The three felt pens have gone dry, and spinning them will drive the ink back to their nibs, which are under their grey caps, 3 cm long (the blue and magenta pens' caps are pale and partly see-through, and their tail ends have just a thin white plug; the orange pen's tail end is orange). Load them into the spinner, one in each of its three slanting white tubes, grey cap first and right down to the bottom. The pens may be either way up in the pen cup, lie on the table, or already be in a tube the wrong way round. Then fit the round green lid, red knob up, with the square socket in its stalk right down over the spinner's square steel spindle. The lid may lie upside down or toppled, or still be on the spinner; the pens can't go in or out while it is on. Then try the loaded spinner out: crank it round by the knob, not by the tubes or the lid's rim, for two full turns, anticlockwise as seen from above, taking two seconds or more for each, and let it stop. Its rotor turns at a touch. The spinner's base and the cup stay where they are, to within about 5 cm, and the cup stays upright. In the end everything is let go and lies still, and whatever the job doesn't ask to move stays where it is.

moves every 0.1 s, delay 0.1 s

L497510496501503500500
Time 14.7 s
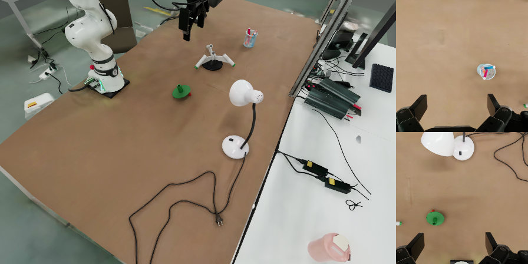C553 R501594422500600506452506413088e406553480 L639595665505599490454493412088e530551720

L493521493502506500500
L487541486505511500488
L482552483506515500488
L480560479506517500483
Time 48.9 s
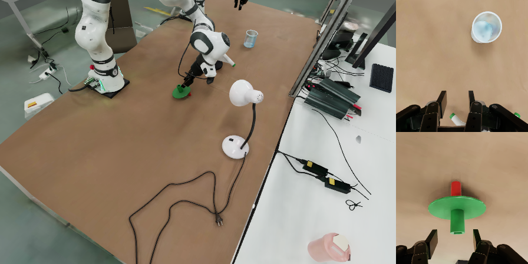C553 R492700484448585510480499402056e436567493 L577653624500600500565500424036e516549721

hold
hold
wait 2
R495508501
R489516501
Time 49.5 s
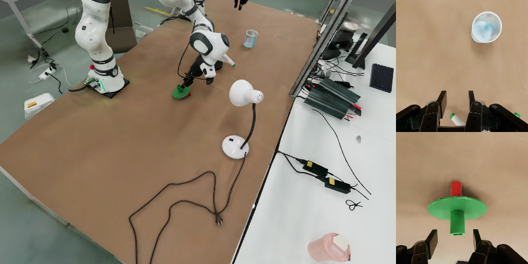C553 R491701485448585510480499402056e436567493 L577653624500600500565500424036e516549721

R486522502501499499500
R488520502
R492513502
R493510502
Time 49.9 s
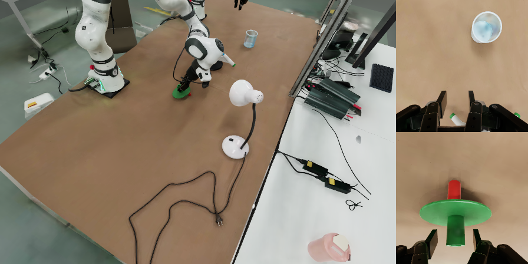C553 R486709485449585510481500402056e436567493 L577653624500600500565500424036e516549721

R497506502500500500460
R499503501500500500460
R501500500500500500460
R500500500500500500460
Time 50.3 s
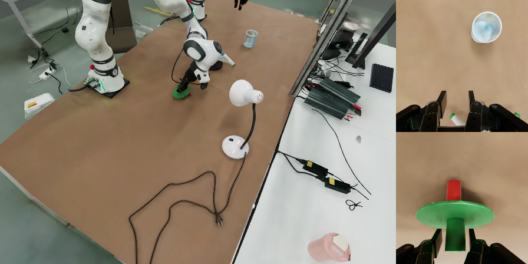C553 R485711486449585510481500402038e437568493 L577653624500600500565500424036e516549721

R500500500500500500467
R499500500500500500472
R499500500500500500472
R499490500500500500472 L499496491496500505500
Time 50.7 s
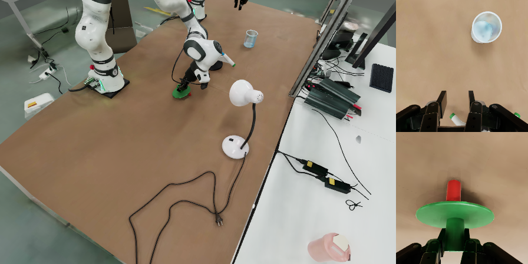C553 R485711486449585510481500402029e436567493 L577653624500600500565500424036e516550721

R499480500 L498492482493500509500
R504462504500499499490 L497485463485500517500
R507453507501499498490 L494480450480500523500
R520457523507494491490 L494476443476501527500
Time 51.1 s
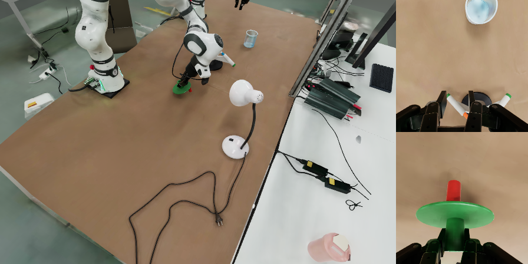C553 R486701487450586511481501402029e431564493 L575649613483597485565500424036e520550717

R531466535512490484490 L495476443477501526500
R537473543513489480490 L495475442476500526505
R536474541512489480490 L495475442476501526505
R538473541511489480490 L497476446477501525500
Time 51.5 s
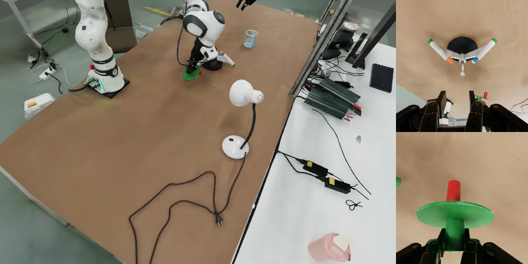C553 R500686501469593519499519402029e421558494 L572638589448573456565500424040e532554705

R538473542510489480490 L497476448478500524500
R538473543509489479490 L491487459485500515500
R538472543508488478490 L486499470492500507500
R537473542506488478490 L486502482498499502500
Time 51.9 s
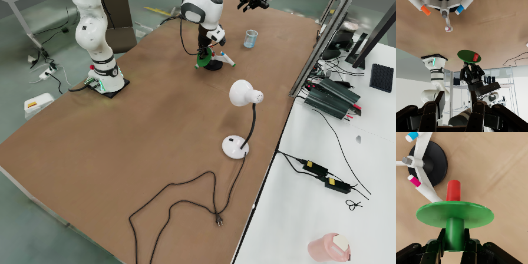C553 R517674519495596528523529407029e415555496 L569632570431543442564500423041e542561694

R538473542505489478490 L492501489
R539473542504489477490 L499502498
R539472542504489476490 L500500499
R537474540502490477490
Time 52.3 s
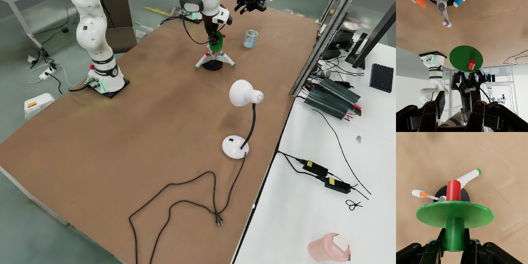C553 R534662536522591535548521415029e413554499 L565633566430541441565501424041e542562693

R536475539501491478490
R530480531500493483490
R524484524500495487490
R516489514499496491490
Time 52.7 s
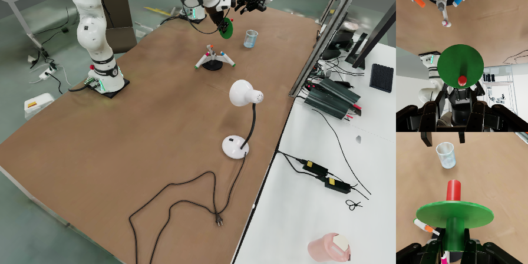C553 R548652551542582539563506422029e415555502 L565633566431541441565500424041e542562693

R512491513500497493490
R506496507500499496490
R503498502
hold
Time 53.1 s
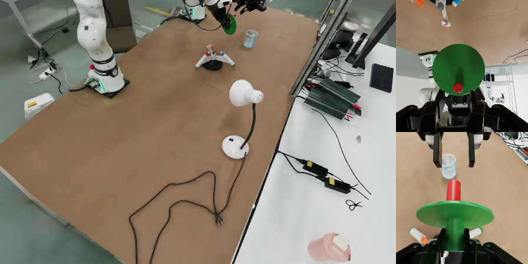C553 R552650555547578540565500424029e417556503 L565633566431541441565500424041e542562693

hold
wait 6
L493503494
L486507488
L482509484
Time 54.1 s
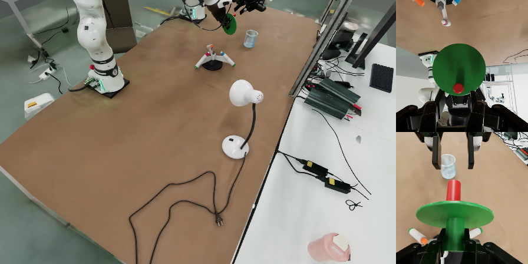C553 R552650555548578540565499424029e416556503 L564634565431541441565500424041e542562693

L484510484
L490507489
L492506492
L496503496501500499460
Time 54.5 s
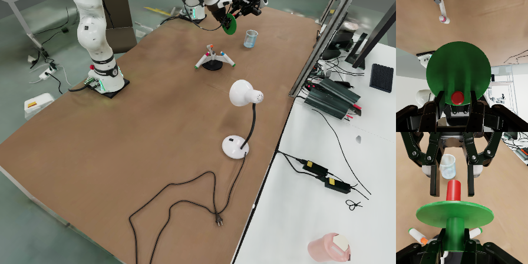C553 R552650555548578540565499424029e416556503 L557637560431541441565500424041e541563690

L499501498501500499460
L501500499500500500462
L501500500500500500471
L500501500500500500481
